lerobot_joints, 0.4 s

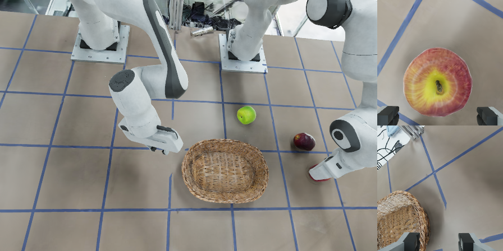R joints 37 32 -6 -112 46 169 59, 609 -46 169, 36 33 -87, -34 -83 -45, 38. L joints 14 45 8 -95 -8 138 40, 626 616 71, -3 -1 -100, 52 -86 -1, 78. Camera 809 -25 847, -40 11 -91, 0 99 12
{"right_j1.pos": 37.0, "right_j2.pos": 31.9, "right_j3.pos": -6.1, "right_j4.pos": -111.7, "right_j5.pos": 46.1, "right_j6.pos": 169.2, "right_j7.pos": 59.2, "right_grip.pos": 49, "left_j1.pos": 13.9, "left_j2.pos": 45.3, "left_j3.pos": 8.1, "left_j4.pos": -95.0, "left_j5.pos": -8.1, "left_j6.pos": 137.9, "left_j7.pos": 39.9, "left_grip.pos": 100}

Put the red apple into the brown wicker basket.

{"right_j1.pos": 36.6, "right_j2.pos": 30.1, "right_j3.pos": -6.2, "right_j4.pos": -113.7, "right_j5.pos": 45.4, "right_j6.pos": 167.2, "right_j7.pos": 58.3, "right_grip.pos": 51, "left_j1.pos": 15.2, "left_j2.pos": 49.7, "left_j3.pos": 7.4, "left_j4.pos": -89.2, "left_j5.pos": -8.7, "left_j6.pos": 138.1, "left_j7.pos": 41.0, "left_grip.pos": 100}
